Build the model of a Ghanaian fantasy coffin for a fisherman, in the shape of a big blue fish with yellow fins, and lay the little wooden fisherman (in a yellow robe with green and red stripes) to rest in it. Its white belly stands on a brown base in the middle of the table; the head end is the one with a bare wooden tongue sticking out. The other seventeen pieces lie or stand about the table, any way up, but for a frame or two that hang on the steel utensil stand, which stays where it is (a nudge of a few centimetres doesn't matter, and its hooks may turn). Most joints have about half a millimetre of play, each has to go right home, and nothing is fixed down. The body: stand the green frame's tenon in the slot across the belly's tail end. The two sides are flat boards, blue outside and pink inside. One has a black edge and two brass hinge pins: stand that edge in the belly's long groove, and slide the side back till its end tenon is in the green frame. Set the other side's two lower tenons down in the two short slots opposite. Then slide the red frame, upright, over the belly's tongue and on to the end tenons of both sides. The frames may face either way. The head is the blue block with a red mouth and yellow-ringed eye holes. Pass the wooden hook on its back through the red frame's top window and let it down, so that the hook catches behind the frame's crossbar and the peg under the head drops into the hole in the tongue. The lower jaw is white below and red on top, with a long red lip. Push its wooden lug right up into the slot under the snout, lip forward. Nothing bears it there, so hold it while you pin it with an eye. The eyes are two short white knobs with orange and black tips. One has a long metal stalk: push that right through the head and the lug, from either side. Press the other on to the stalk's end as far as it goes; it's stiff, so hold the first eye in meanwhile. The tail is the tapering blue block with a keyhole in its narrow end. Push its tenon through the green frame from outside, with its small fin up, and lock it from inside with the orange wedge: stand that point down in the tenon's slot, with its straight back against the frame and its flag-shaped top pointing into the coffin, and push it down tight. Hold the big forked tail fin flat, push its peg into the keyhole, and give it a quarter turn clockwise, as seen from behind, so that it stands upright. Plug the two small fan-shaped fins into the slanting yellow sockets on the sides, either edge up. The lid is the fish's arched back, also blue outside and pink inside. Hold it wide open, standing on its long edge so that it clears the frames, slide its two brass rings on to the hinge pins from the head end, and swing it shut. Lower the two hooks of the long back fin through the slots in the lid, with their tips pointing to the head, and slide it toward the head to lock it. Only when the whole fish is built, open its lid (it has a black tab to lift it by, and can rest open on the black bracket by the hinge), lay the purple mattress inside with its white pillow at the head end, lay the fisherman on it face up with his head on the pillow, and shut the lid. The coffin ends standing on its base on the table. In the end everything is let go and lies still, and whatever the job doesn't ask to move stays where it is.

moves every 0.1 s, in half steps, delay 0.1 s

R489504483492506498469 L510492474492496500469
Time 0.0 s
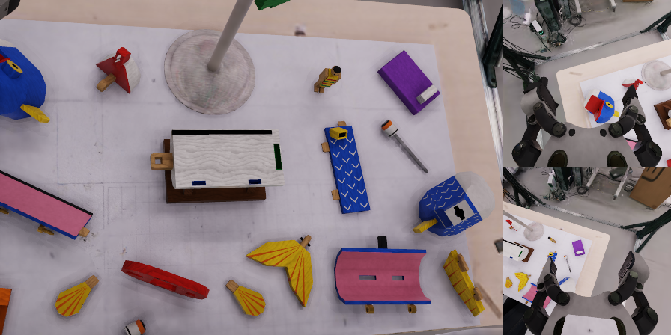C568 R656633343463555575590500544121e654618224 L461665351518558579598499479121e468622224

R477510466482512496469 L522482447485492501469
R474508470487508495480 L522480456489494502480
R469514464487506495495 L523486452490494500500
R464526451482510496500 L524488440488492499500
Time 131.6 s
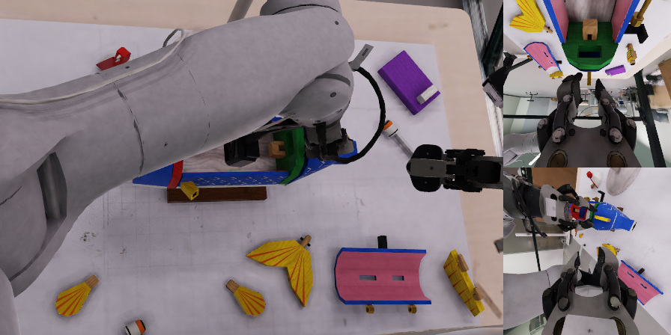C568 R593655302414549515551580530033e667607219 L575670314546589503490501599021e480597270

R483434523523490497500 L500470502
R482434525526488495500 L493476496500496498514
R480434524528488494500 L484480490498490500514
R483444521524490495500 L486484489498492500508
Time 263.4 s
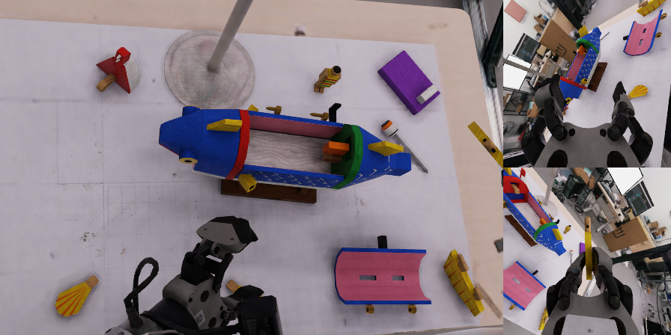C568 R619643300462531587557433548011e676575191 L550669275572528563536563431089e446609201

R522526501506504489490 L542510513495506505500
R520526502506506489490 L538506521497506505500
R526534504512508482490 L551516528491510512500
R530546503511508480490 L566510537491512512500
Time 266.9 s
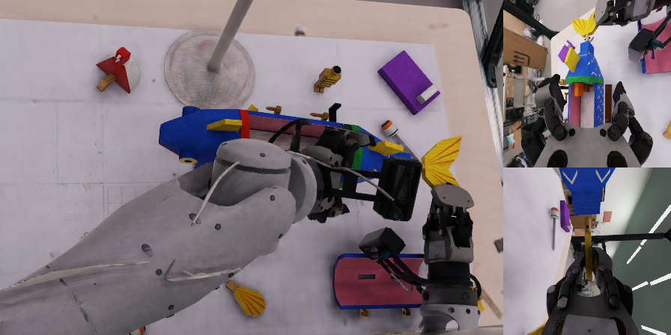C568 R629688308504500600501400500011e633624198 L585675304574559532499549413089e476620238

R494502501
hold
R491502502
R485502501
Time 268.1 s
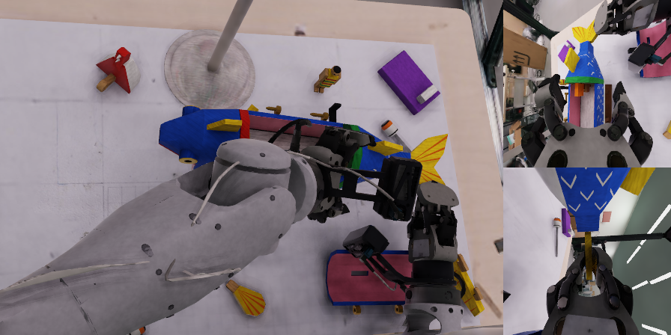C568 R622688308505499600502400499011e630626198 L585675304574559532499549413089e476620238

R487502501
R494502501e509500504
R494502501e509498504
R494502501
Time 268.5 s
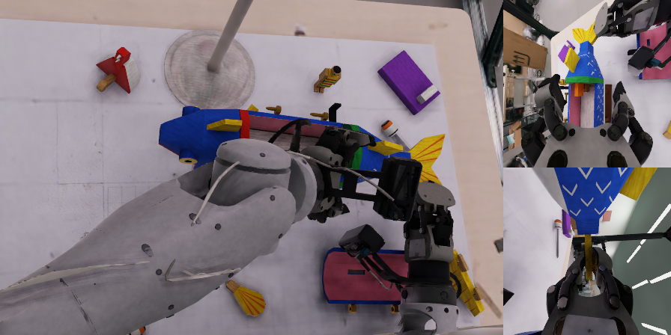C568 R621688308506499600502400499011e630626198 L585675304574559532499549413089e476620238

R496502501
R494502501
R494502501
R496500501
R496500501
R494502501
R494502501
R496502501
R496502501
R496498501487496501490
R496496501477496501490
R496490499473494500490
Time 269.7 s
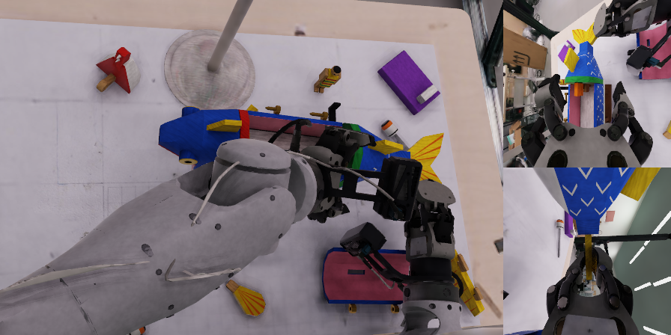C568 R621688309505505600503400505011e632624197 L585675304574559532499549413089e476620238

R496492499473496500490
R496490499475496501490e552472487
R496492499475498501490e554474496
R494492501473496500490
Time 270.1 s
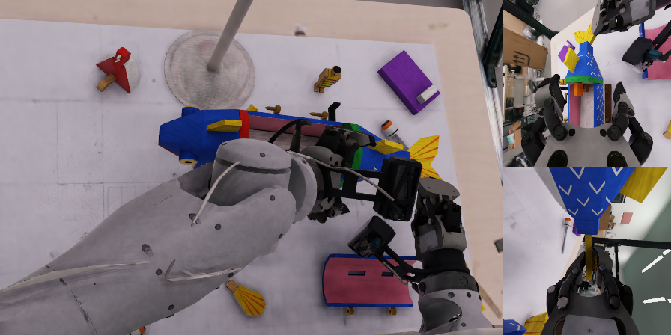C568 R621687309504525597504403525011e640619192 L585675304574559532499549413089e476620238

R496490499473496500490
R496490501473498500490
R496492501473498502490
R496492501475498503490
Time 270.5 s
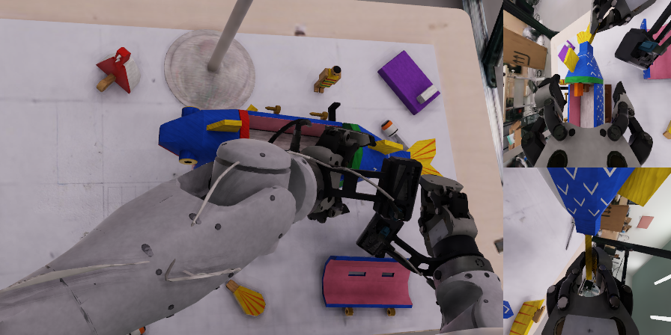C568 R621686309503544590503410544011e646616191 L585675304574559532499549413089e476620238

R498492502475498503490
R497492503473498502490
R497492505473498500490
R497492505475498501490
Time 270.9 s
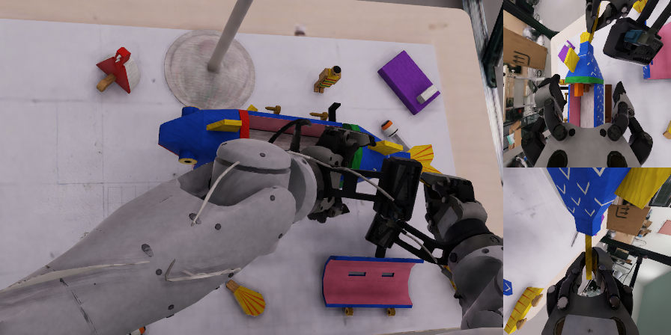C568 R621686309502559580504420559011e649615192 L585675304574559532499549413089e476620238

R496492507475500503490
R496494507475500503490
R496492507475500503490
R496494507475500503490
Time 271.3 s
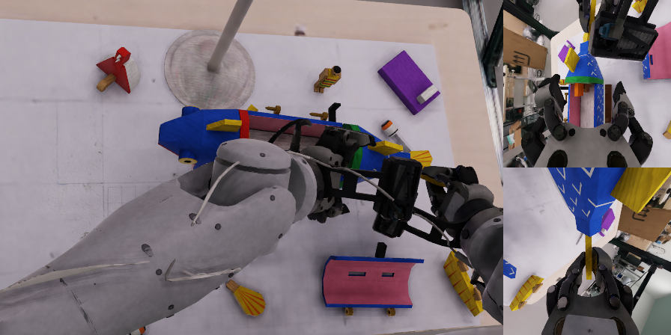C568 R621685309502576565504435576011e649617197 L585675304574559532499549413089e476620238

R496494509475500503490e501516543
R497494512475500503490e503514552
R497494512475498501490
R497494512475498503490
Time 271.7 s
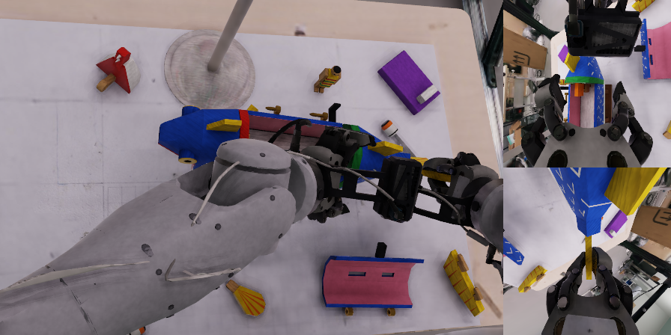C568 R621684310501587549505451587011e649620206 L585675304574559532499549413089e476620238

R495494511475500503490e517502569
R497496514475502503490e547484584
R499496512473496500490
R497496512473496500490
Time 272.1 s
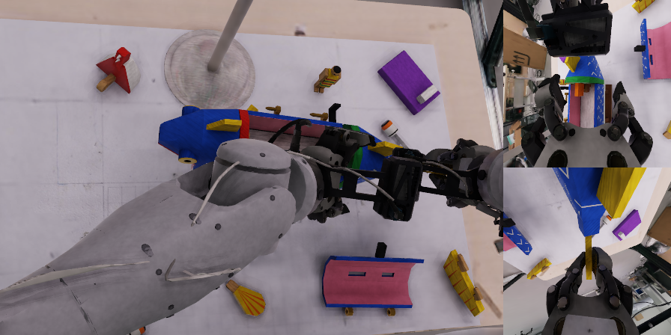C568 R621684310501595530506470595011e651620219 L585675304574559532499549413089e476620238

R497496514475498501490e529474582
R497496514475498503490e523472581
R497498512473498502490
R497498512473500500490
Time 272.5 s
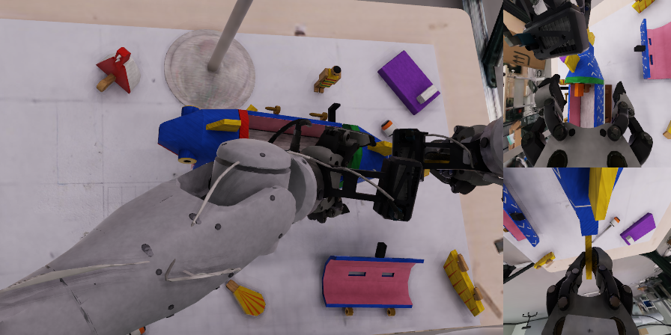C568 R621684311500599511505489599011e656616234 L585675304574559532499549413089e476620238

R497498512475500501490
R498498510485500501490e512472548
R498498508e510484521
hold
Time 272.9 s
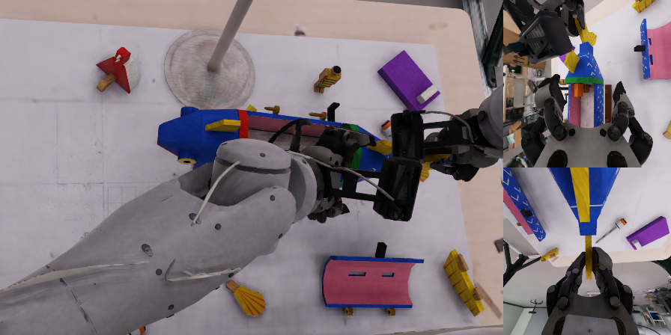C568 R621684312500600497505503600011e657612245 L585675304574559532499549413089e476620238

hold
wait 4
R498498500502500502516
R498498500502500502516
R500500500500500500512
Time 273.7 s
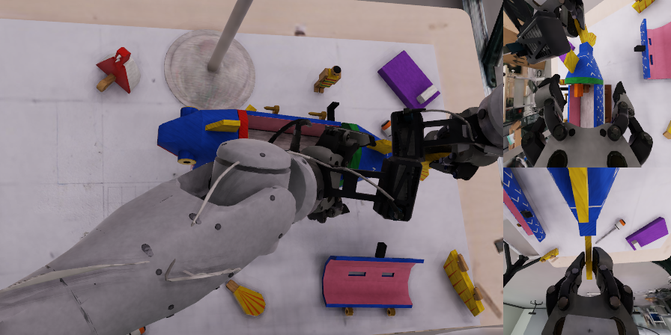C568 R620684313498600497505503600018e657611245 L585675304574559532499549413089e476620238

R506500499
R506500499
hold
hold
R504486501 L495494493496502507470
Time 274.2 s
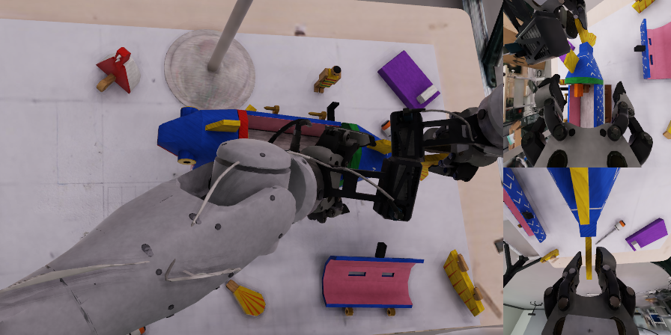C568 R620683313498600497505503600025e658611246 L585675304574559532499549413089e476620238

R504474501 L489488483493502515470
R501466504 L487480475494502519481
R505466503 L481484463492502525500
R505466503 L477494448490504528500
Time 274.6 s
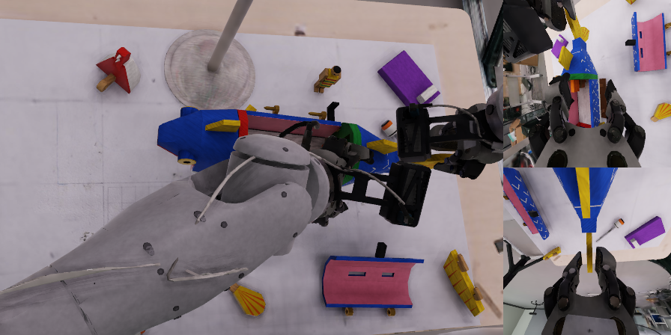C568 R620679312498600496505504600025e660607247 L582674299565570528492543410060e476620237

R505466503 L474500441487504530500
R505462505 L475510439488504528500
R505460505 L475518439490504526500e502500500
R505472505 L483516455492504517500e495494511
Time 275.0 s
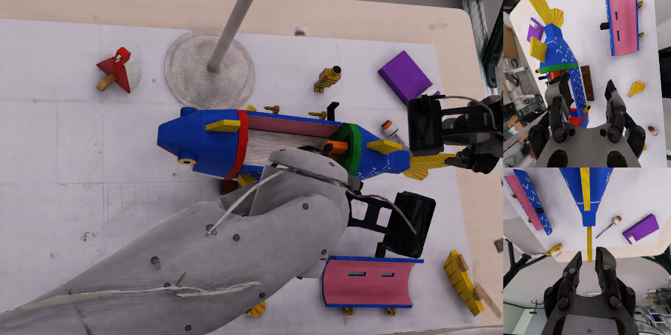C568 R620672312498600496505504600025e665601250 L575675288548585520481532407060e478622235

R505464503 L482520459494504519500
R504450501e524446520 L473530453492502525500
R507452508 L484526451492504519500
R507474508 L484532453492504519500e503496515
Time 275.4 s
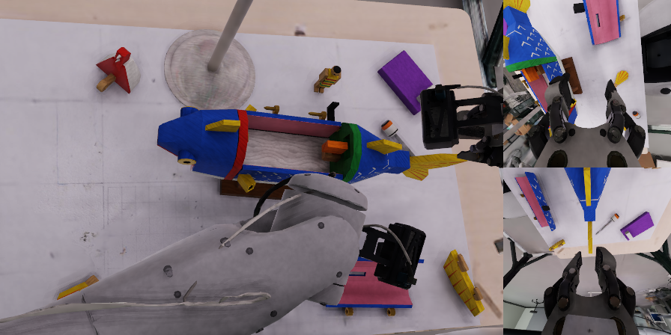C568 R620664313498600496505504600025e668594253 L570680279535593514475524406060e478622236

R502492502 L476542450490504525500e506494520
Re510472510 L478538458493504521500
Re512466513 L483536464492502519500
R508498502 L485538466492502519500
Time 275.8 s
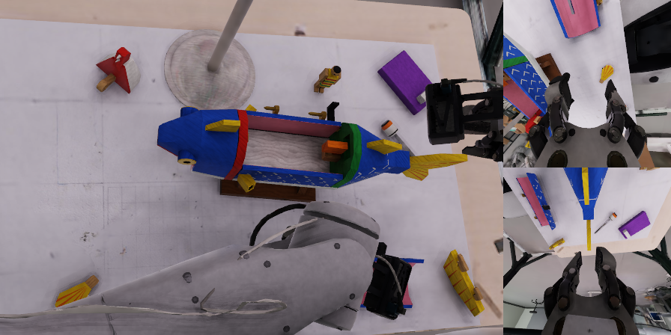C568 R620663313498600497505503600025e670590254 L566687270521598508470514406060e480621238

R503498503 L486536468492502517500e514494521
L490530473493502513500e509490526
Re504478509 L488524487497504512500
Re506476510 L492520488498502510500
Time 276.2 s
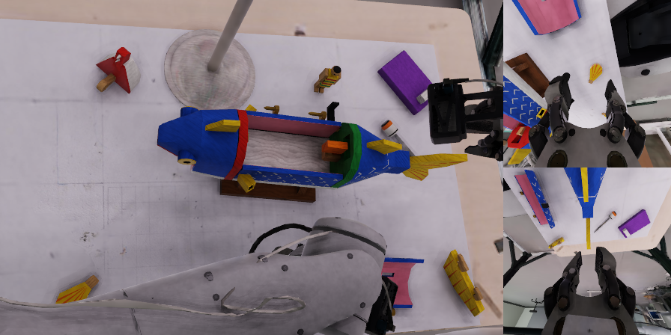C568 R620663313498600497505503600025e671587255 L563694264510599503468506406060e483621240

R506496501 L496516489498502508500
R502496502 L496514489496500507500e508492520
L496514489497500505500e507490524
L494514499501502506500
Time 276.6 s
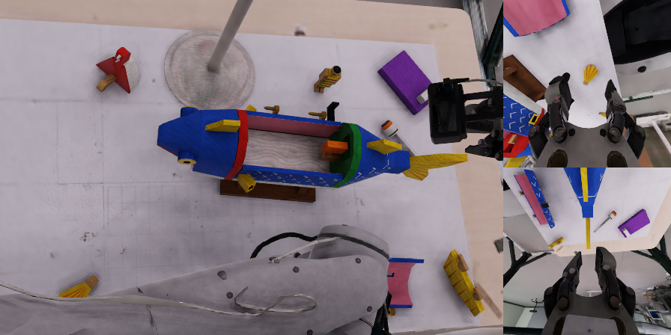C568 R621662313499600497505503600025e671585256 L562697262504600500467502406060e486620242

L497514495499502506500
L497510493
L499504496e503494515
Le501492515
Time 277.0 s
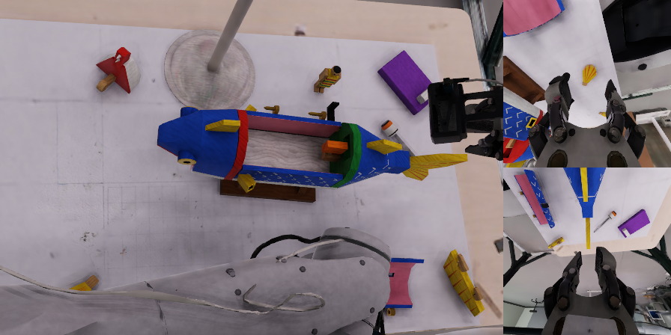C568 R621662313499600497505503600025e671585256 L562699261502600500466500406060e487620243

hold
hold
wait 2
L498514500
L498528500
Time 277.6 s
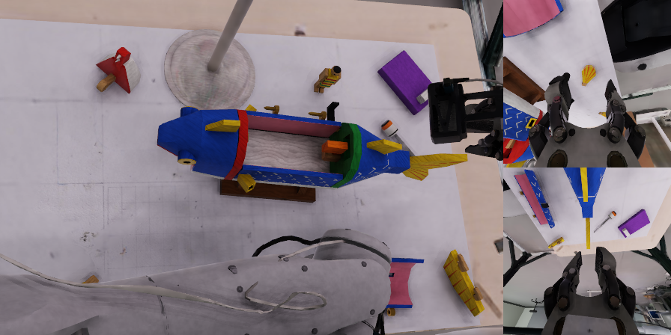C568 R621662313499600497505503600025e671585256 L562700261502600500466500406060e487619245

L498532500
L501532496500500502500e514496509
L501530496e514494511
L500524502
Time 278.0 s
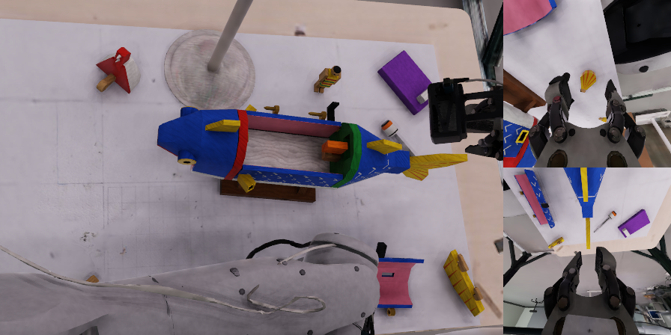C568 R621662313499600497505503600025e671585256 L562705261501600500467500406060e488619245

L500518502
L502510500
L502508498
L502510498
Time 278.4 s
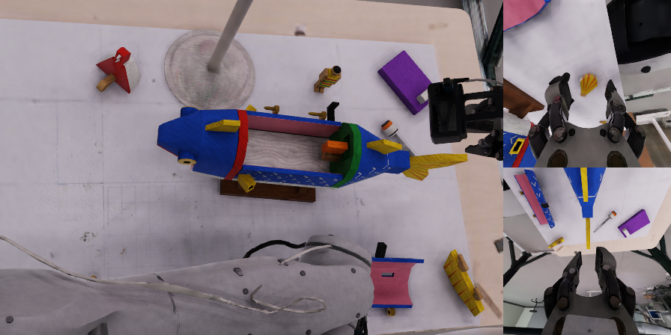C568 R621662313499600497505503600025e671585256 L561710261501600500466500406060e490619246

L502514498
L503516497
L503512497
L501504496500500502460
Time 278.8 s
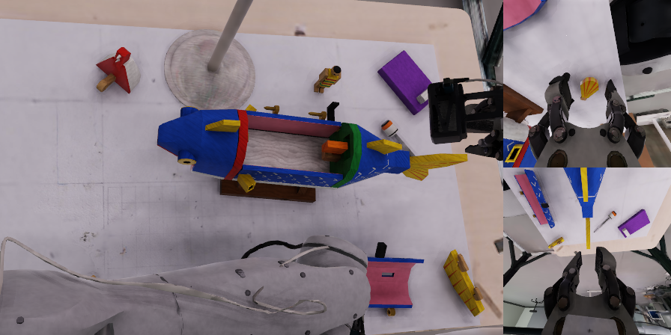C568 R621662313499600497505503600025e671585256 L561712262501600500466500406060e491619246

L501500496500500502460
L499502496498500500460
L499504496498500500468
L499504496500500500468
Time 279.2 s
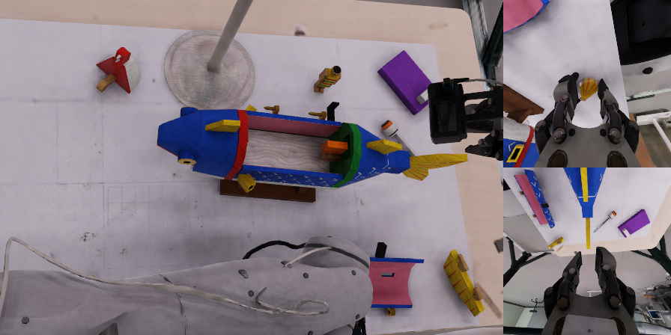C568 R621662313499600497505503600025e671585256 L562712262500600500466500406033e491619246

L499502496500500500468
L499502496e501496506
L499504496
L499504496
